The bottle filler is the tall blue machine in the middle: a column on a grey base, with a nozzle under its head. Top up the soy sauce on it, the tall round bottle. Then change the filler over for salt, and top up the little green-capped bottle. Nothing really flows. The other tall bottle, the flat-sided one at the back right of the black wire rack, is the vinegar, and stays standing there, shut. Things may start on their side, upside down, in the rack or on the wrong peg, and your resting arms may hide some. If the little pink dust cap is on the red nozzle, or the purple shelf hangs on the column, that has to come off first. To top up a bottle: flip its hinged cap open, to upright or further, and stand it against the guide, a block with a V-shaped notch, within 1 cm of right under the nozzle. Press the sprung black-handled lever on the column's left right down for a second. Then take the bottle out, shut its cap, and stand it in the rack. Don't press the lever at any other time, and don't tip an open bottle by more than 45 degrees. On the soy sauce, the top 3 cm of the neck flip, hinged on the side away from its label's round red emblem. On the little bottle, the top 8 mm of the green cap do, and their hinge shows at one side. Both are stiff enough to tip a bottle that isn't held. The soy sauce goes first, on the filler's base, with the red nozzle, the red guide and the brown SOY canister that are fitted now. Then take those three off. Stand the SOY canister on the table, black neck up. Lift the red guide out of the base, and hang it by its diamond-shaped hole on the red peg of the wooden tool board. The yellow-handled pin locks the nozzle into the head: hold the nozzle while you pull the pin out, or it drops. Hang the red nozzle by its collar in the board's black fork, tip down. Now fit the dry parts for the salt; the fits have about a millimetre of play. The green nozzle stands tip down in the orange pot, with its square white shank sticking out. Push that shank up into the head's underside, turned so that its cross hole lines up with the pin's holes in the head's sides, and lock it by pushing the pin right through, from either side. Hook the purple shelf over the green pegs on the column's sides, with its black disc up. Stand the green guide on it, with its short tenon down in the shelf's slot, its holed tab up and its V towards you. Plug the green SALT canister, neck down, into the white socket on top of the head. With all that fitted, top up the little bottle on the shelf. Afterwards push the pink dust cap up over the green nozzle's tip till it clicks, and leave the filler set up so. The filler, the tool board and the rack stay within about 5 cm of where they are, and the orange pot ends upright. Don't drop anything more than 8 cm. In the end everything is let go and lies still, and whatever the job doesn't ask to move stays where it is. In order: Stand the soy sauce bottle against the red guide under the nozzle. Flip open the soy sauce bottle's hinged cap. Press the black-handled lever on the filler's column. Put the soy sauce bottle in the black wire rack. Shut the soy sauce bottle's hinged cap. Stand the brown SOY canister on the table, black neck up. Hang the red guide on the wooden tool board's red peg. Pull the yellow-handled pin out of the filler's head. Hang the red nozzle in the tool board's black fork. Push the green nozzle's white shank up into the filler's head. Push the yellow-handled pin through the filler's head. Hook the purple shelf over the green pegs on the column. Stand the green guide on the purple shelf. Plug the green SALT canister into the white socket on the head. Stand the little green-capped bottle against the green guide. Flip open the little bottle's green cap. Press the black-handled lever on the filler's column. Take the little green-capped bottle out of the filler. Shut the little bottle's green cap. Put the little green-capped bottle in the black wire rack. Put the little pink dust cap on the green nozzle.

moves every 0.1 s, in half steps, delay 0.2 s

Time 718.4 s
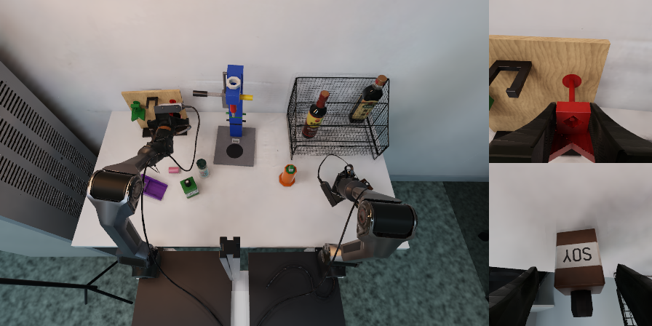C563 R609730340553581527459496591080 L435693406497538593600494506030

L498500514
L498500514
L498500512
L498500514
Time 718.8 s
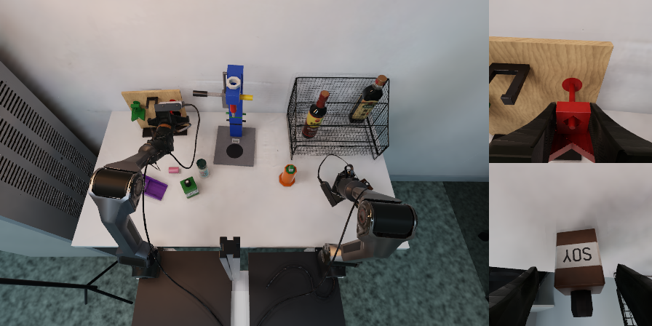C563 R609730340553581527459496591080 L435694408496538592600493507030

L497502516
L498500514
L498502514
L498504514
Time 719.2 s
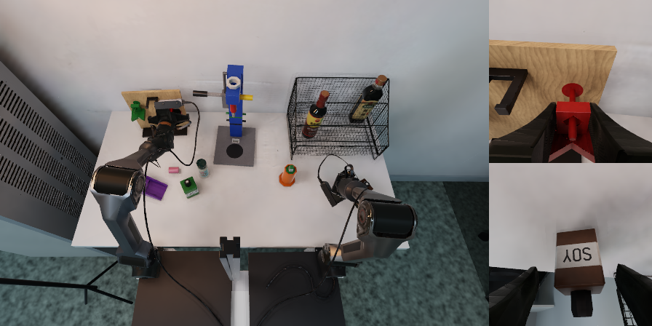C563 R609730340553581527459496591080 L435694410496538592600493507030

L498504512
L499502506
L500500502
hold
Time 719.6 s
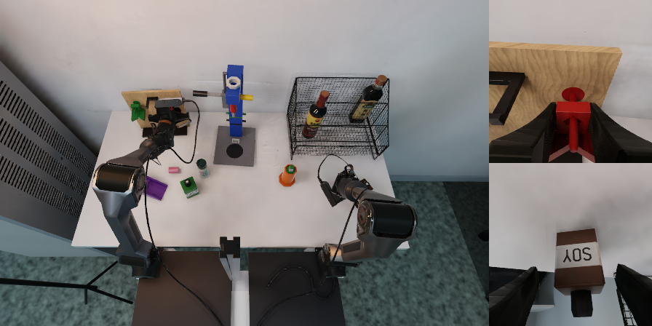C563 R609730340553581527459496591080 L434695412496538592600493507030

hold
L500500502502500500514
L500500502502500500512
L500498500502500500508
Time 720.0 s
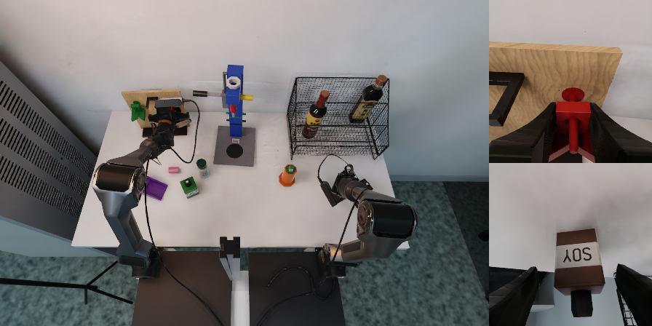C563 R609730340553581527459496591080 L434695412497538592600493507037

hold
hold
hold
hold
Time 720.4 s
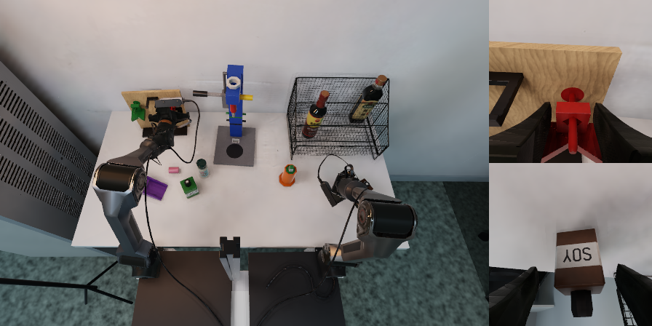C563 R609730340553581527459496591080 L434694412496538593600493507041

hold
hold
hold
hold
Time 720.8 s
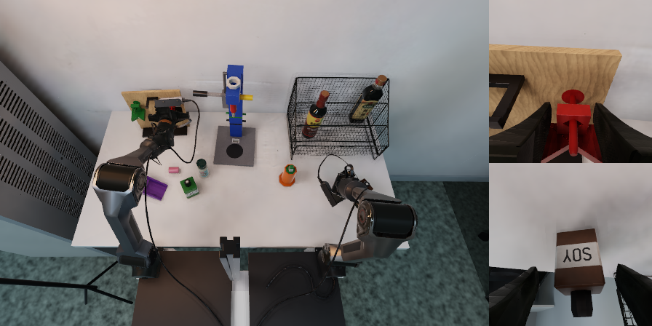C563 R609730340553581527459496591080 L434695412496537593600493507041

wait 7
R485478493 L503490472
R468458486 L506480444
R472460487 L505478450
R472454487 L517464450504500501509
R469448491504498501500 L530458444508500501509
R472450495 L529462448508500501505
